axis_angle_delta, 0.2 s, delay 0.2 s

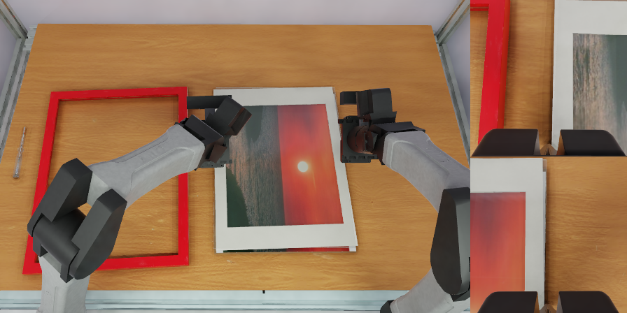R 376 -270 19, 44 1 -90, 2 -100 0, 0. L 366 44 19, 47 4 -88, 5 -100 -1, 0. Camera 18 5 843, 40 -1 -92, 0 -100 2

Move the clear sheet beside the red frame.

right position: 0.4 1.4 2.1; rotation: 0.88 -0.43 0.22 6.9; gripper: 0.2
left position: 0.2 -1.5 2.4; rotation: -1.00 0.02 -0.09 7.2
